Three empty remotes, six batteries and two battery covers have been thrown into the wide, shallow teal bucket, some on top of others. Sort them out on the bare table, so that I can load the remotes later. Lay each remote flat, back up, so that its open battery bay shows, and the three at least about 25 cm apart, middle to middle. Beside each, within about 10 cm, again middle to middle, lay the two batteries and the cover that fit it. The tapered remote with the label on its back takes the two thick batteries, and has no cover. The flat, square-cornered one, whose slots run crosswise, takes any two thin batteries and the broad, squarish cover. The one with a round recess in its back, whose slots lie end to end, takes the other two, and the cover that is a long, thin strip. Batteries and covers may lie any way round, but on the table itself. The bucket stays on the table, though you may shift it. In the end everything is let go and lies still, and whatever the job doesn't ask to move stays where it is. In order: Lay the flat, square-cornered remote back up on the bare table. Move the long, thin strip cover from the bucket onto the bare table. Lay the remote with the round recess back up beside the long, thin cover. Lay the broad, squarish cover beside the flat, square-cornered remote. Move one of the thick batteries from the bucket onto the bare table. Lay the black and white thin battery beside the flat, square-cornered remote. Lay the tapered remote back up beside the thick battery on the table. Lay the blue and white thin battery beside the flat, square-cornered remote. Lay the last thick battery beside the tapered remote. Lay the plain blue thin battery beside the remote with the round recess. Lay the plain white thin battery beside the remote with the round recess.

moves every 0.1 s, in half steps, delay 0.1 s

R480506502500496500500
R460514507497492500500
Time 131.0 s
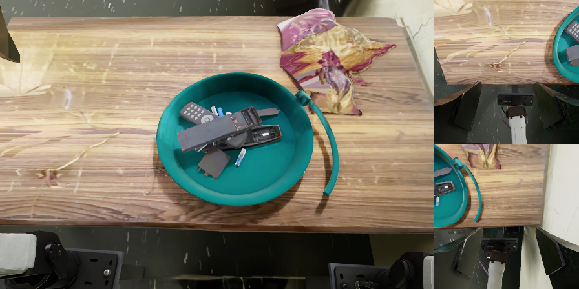C563 R595572318503588547600499496087 L416574325501589546600500497087

R444520508497490500500
R440518509499490498500
R443516509500494497500
R444514508503496498500
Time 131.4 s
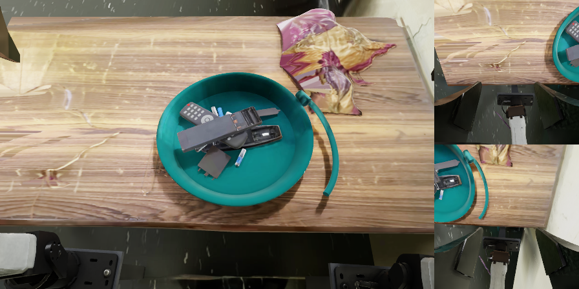C563 R584577320497590543600499507087 L416574325501589546600500497087

R444512508503496498500
R446512507503496498500
R444510508505496496500
R444514508503496498500
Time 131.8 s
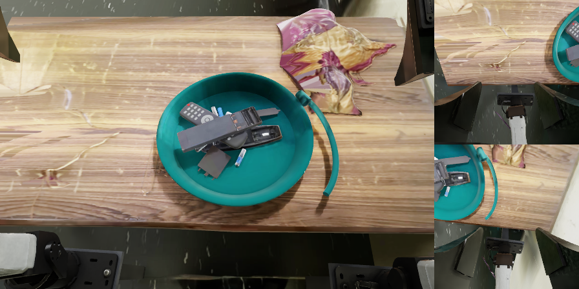C563 R574580321495591542599499513087 L416574325501589546600500497087

R445516510503496498500
R447516512502496499500
R445520516502496499500
R443524517499496498500
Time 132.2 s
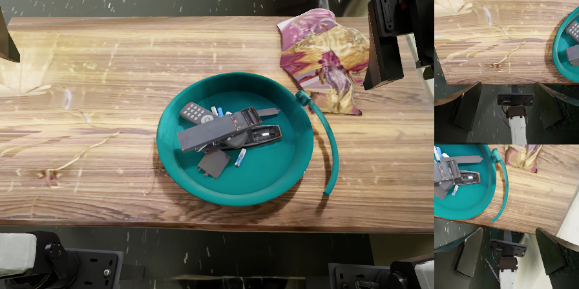C563 R563582322492590542598499521087 L416574325501589546600500497087

R443528517499496498500
R443526517499496498500
R443526517500494497500
R441524518500494497500
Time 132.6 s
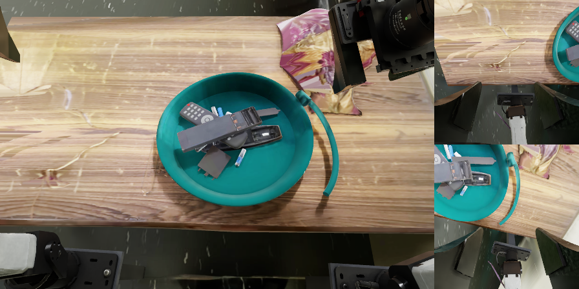C563 R553586323489591540596499528087 L416574325501589546600500497087

R440526516500494497500
R440526516500494497500
R441524518502494499500
R440522519502494499500
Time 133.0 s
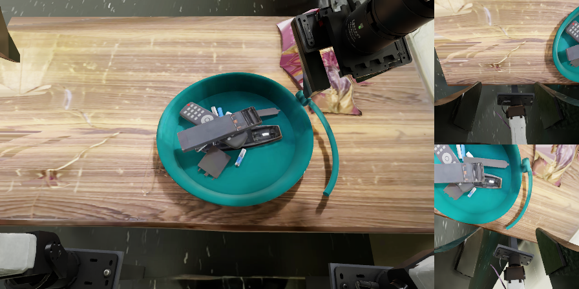C563 R542590324487592538594499535087 L416574325501589546600500497087

R438518520502494499500
R436516521503494500500
R435510523506492501500
R435506523507492503500
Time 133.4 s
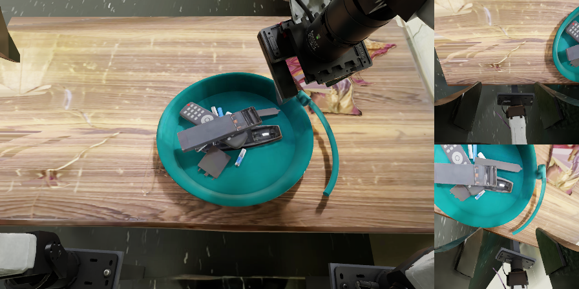C563 R533596326485593534591499541087 L416574325501589546600500497087

R435506523507492503500
R433508524507492503500
R432510522506492501500
R431510521506492501500
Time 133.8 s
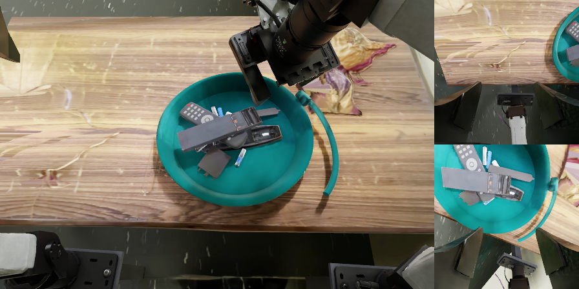C563 R522599327482592534588499548087 L416574325501589546600500497087

R453504517506496501500
R460502517506498501500
R463500517504498502500
R457502519505496504500
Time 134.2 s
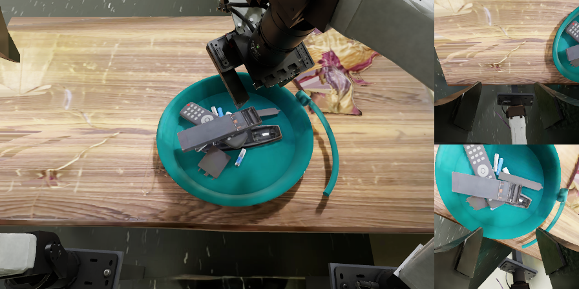C563 R515601329481592533586500551087 L416574325501589546600500497087

R467504512
R471502508
R473498510504498502500
R471498511
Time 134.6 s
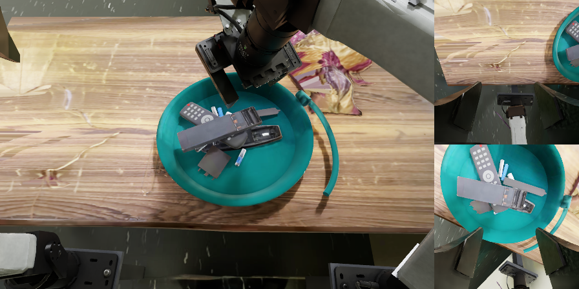C563 R512602330479592533585500553087 L416574325501589546600500497087

R471502511503498500500
R473502510
R473500510503498500500
R476500508
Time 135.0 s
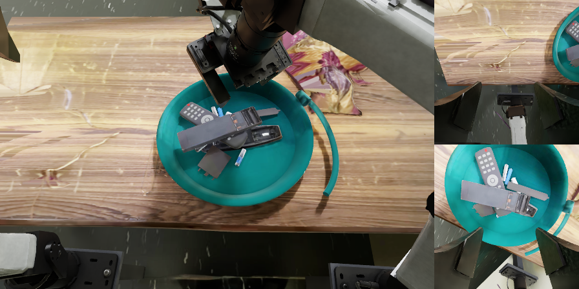C563 R508603330479592533584500555087 L416574325501589546600500497087

R483498507
R489498505
R492496506
R494496505
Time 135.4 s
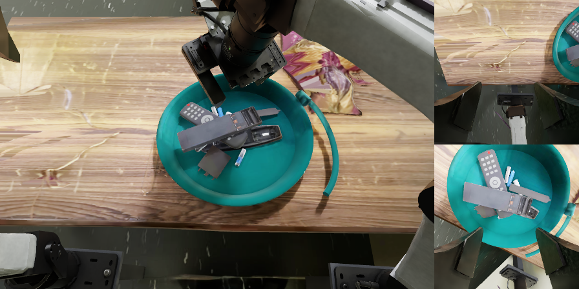C563 R507603331478592533583500556087 L416574325501589546600500497087

R494496505
R494496505
R494496505
R497498502
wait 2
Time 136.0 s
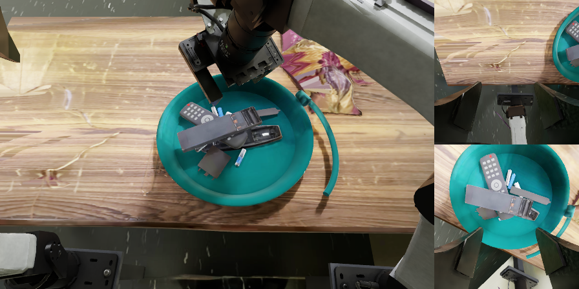C563 R506603331478591534583500555087 L416574325501589546600500497087

hold
hold
R499506498492512503486
R496510498486524508486
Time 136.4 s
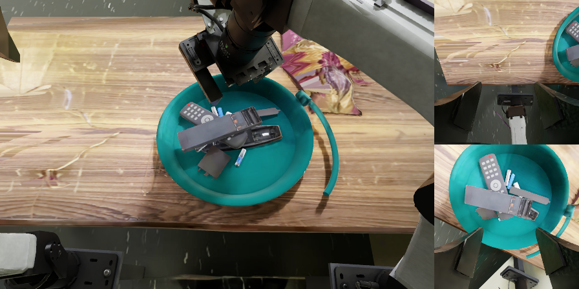C563 R505602332478591535584500554082 L416574325501589546600500497087

R496514495479538508491
R497518490474544509500
R498518487473548510500
R501518484470550510500
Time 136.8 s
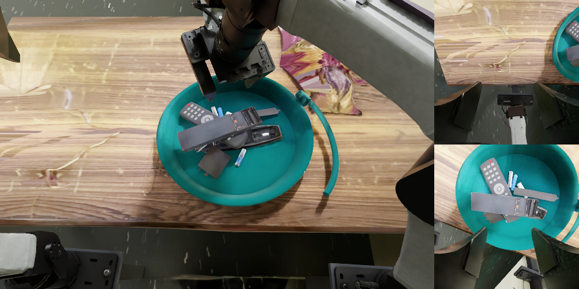C563 R503604332480592533591506540073 L416574325501589546600500497087

R502516486470552510500
R503516488470554510500
R504518485470554510500
R503518483470554510500
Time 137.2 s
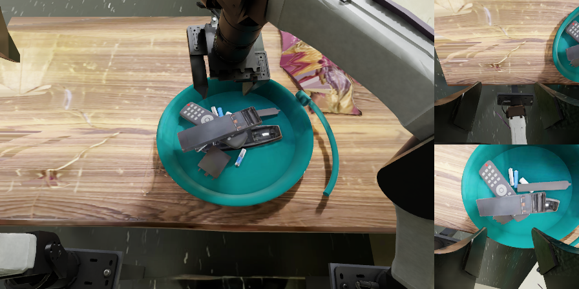C563 R502606333484594529598512516073 L416574325501589546600500497087

R501518482470554510500
R500516483469554508500
R500516483469554508500
R501516484469556508500
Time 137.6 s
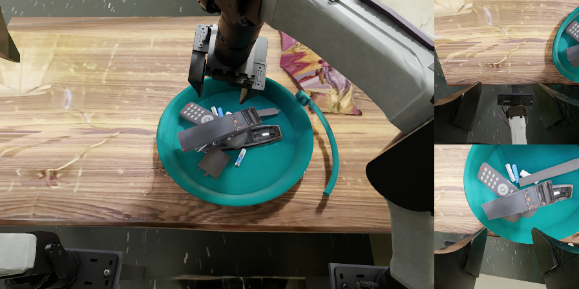C563 R501609332486596524598517489073 L416574325501589546600500497087

R504518482469556505500
R503516483469556505500
R500516483471556504500
R501516482470556502500
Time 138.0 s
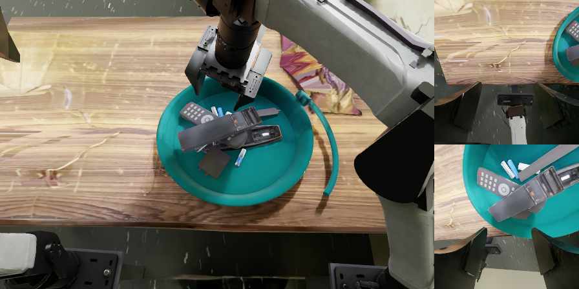C563 R499611332489598517590517459073 L416574325501589546600500497087

R503518480471556501500
R504516482470558500500
R505518479470558500500
R503518480470558500500
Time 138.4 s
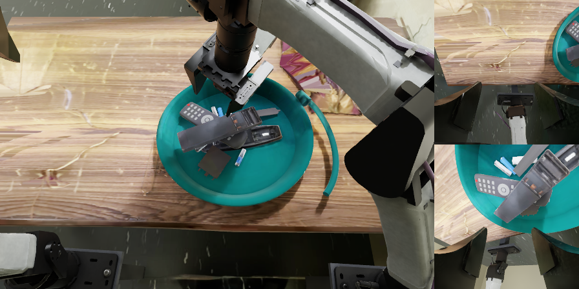C563 R498613332492599513578515439073 L416574325501589546600500497087

R505518479470558497500
R505518479470558497500
R504524478471558494500
R506528474470558492500
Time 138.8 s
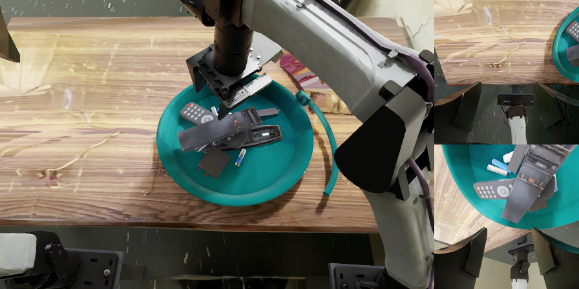C563 R497616332495600507555509417073 L416574325501589546600500497087

R506532474473544493500
R510530476475530493500
R510526473479518495500
R512528472479512495500
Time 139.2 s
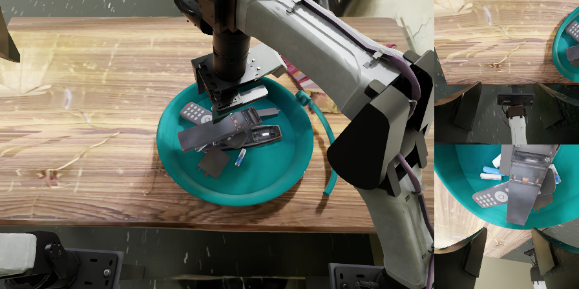C563 R496619332497600503540504408073 L416574325501589546600500497087

R512530472479510495500
R510532473481508494500
R508532474481508494500
R508530474482506496500
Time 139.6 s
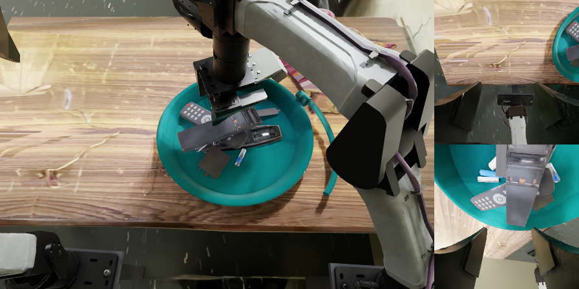C563 R497621332498600501536501407073 L416574325501589546600500497087

R510528473482504496500
R508522474483502497500
R505516476486500498500
R505516476486500498500
